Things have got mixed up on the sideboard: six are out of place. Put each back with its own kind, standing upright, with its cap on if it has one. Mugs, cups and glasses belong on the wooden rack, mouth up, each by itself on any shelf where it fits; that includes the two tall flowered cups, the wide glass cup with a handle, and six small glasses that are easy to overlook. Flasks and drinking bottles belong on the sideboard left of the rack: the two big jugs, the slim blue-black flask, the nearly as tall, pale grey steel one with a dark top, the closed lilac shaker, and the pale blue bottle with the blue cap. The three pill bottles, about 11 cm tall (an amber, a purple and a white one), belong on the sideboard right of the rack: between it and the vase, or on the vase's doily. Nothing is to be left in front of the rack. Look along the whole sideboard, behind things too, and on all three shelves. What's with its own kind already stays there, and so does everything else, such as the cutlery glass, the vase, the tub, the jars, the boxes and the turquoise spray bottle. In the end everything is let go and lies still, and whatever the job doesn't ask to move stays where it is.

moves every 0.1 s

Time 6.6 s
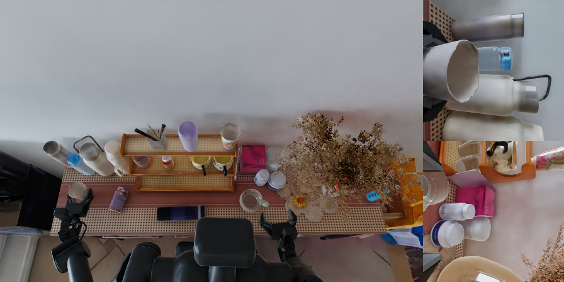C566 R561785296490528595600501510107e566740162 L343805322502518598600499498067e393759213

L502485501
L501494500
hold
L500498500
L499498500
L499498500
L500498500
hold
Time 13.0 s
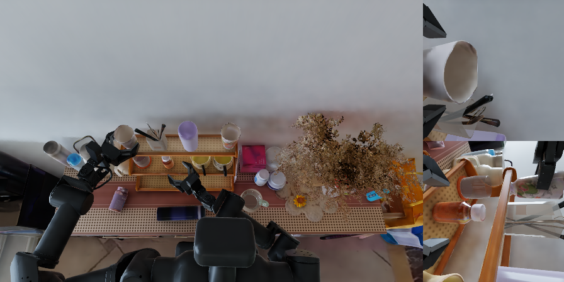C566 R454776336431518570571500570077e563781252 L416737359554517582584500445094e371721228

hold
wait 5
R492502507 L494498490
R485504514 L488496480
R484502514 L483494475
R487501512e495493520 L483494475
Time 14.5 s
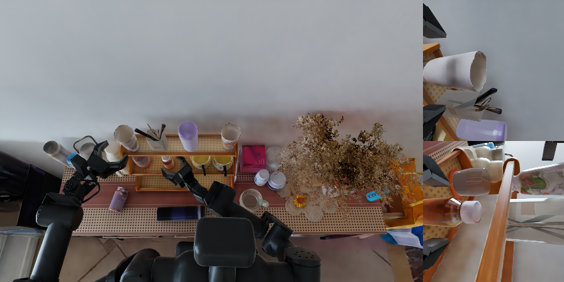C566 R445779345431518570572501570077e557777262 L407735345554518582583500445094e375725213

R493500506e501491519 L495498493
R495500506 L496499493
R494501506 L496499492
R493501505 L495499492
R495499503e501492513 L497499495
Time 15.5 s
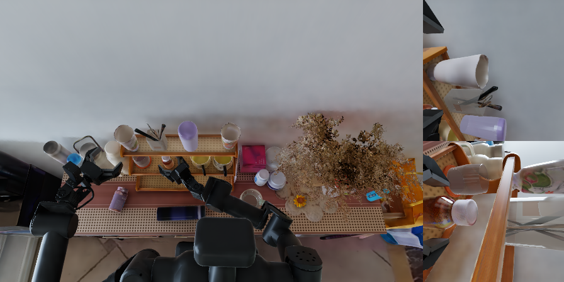C566 R442780348431518570572500570077e557772270 L403734339554518583584500445103e377726208

Re503496507
hold
hold
hold
hold
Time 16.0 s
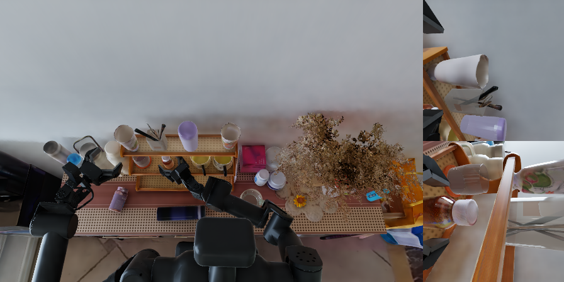C566 R442780348431518570571500570077e558772272 L403734339554518583584500446103e377726207

hold
hold
hold
hold
R501500500500501500460
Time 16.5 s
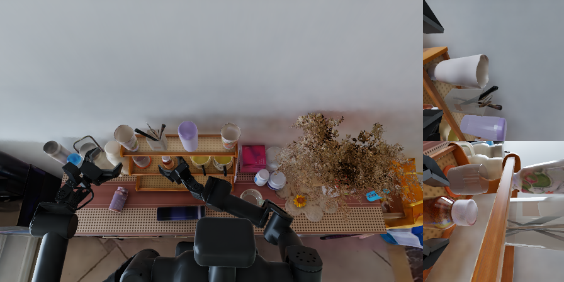C566 R442780348431518571572500570071e558771272 L403734339554518583584500446103e377726207

R500500500500501500460
R499500499500500500460
R499499499500500500460
R500499499500500500460
R500500499500500500460
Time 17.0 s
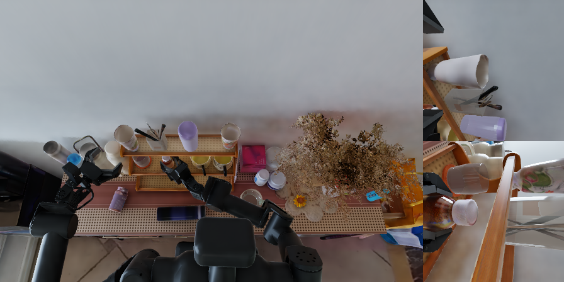C566 R442780348432518571572500569047e558771272 L403734339554518583584500446103e377726207

hold
R500496500
R500492500
R500489499
R501488499e505494510
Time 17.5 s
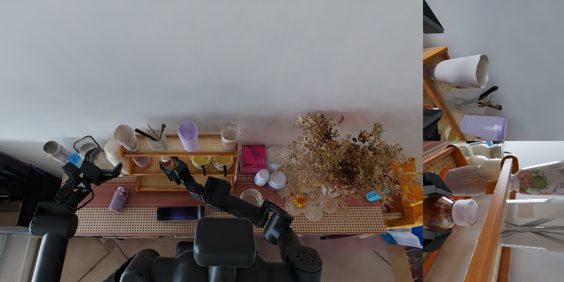C566 R442778347432518571572500569047e558771272 L403734339554518583584500445103e377726207

R502491497e507493510
R502494496
R501495494
R502496494
R502498495
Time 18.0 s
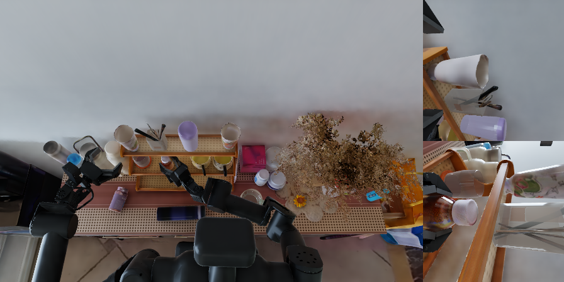C566 R442775345432518571572500569047e561770274 L403734339554518583584500445103e377726207

R501499498e505496505
Re504496506
R501498502
R501499501
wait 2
R502496494
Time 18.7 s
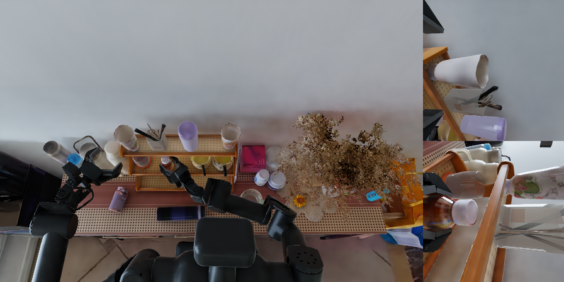C566 R443775344432518571572500569047e562769275 L403734339554518583584500445103e377726207

R504493487501499501490
R504491480
R506491479
R509487475
R513485471500498501490
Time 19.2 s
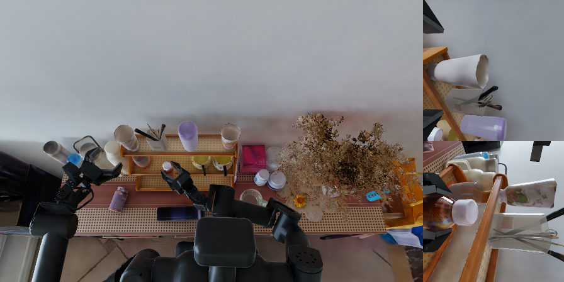C566 R446770336431517571572500570047e566770273 L403734339554518583584500445103e377726207

R519489471500497501490e527498497
R523494473500497500490e531497496
R527499478501496500490
R529503479500496500490
R532509483
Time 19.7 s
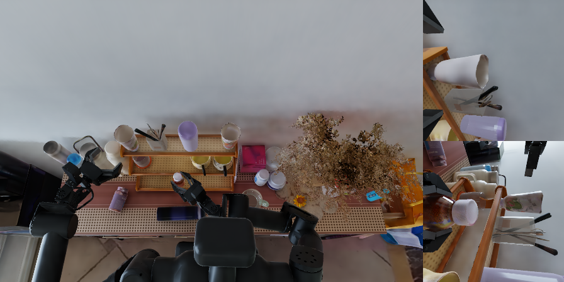C566 R459768322427516567568500574047e583769269 L403734339554518583584500445103e377726207

R532509485500498500490
R533510487
R533511488
R533511488e532494476
R534511489e531493474
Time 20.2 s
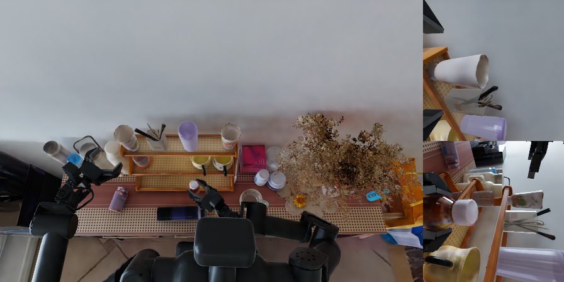C566 R473772316426515565566499575047e599765260 L403734339554518583584500445103e377726207

R535510492498502500490
R535509494499503499490
R535509496499504499490
R535509497499505499490
R535508498499505500490
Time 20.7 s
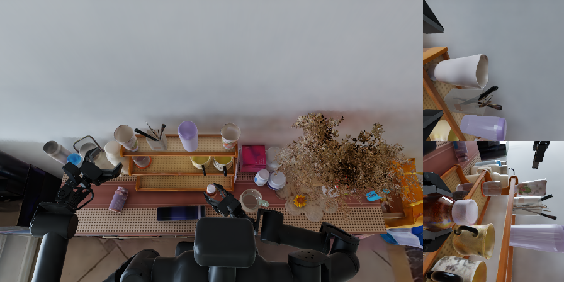C566 R493777313431517570571500570047e613758248 L403734339554518583584500445103e377726207

R536507499499505500490
R536508500500506499490
R536508501500506499490e517484479
R535508501499506500490e516484480
R536508501499506500490
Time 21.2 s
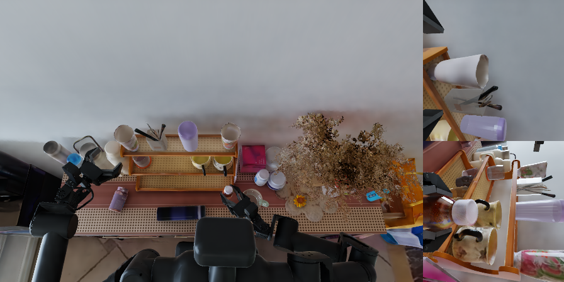C566 R511780313438517577578501563047e622749239 L403734339554518583584500445103e377726207

R537510501500506499490
R537510502500507499490
R536510502499507499490
R536509502499506499490
R537509503500506499490
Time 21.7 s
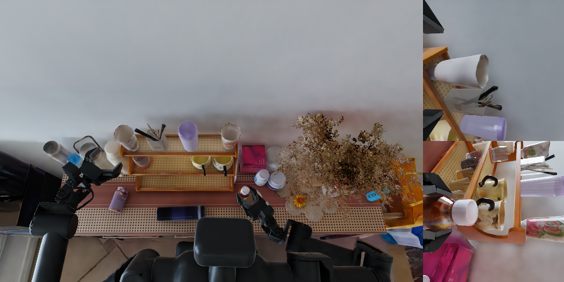C566 R527783313446517583584500555047e628740234 L403734339554518583584500445103e377726207

R537509503500507499490
R536509502499507499490
R536509502499506499490
R536510502499506499490
R536511502500507500490
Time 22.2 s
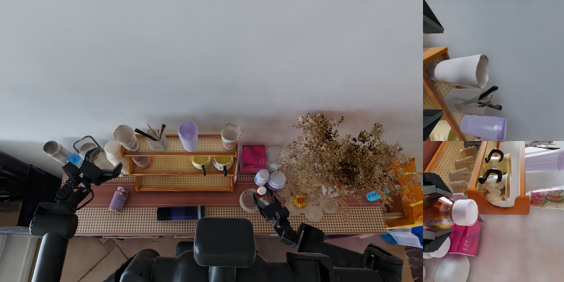C566 R547786314457517589590500543047e631732231 L403734339554518583584500445103e377726207

R536511502500507500490
R536512502499507499490
R536513502499507499490
R535514502499506499490
R535516502499506499490
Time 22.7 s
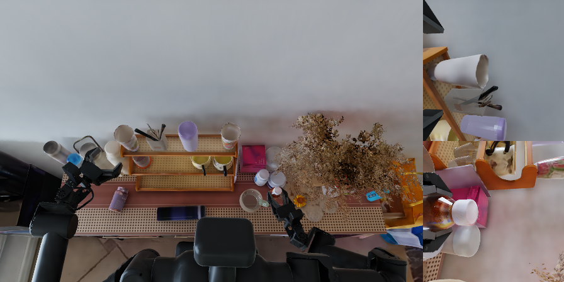C566 R563791315467517593594500533047e632729230 L403734339554518583584500445103e377726207

R534515502499507500490
R533517503499507500490
R533518504499507500490
R531520506499507499490e497511492
R529520507500506499490e496514492
